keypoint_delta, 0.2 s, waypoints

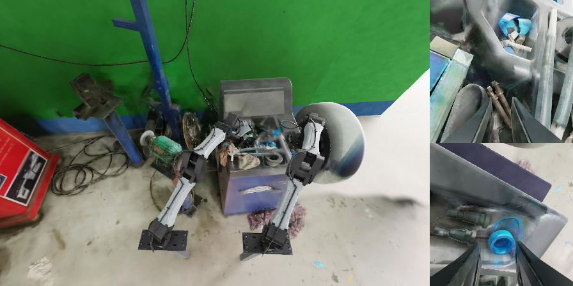R 470 786 565, 11 99 8, 55 0 -83, 38. L 183 785 614, 73 68 10, 30 -18 -94, 22. Camera 1676, 0 79 62, 100 0 0

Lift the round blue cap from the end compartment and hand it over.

R499513498501501493496500501 L499483499503497499500497508
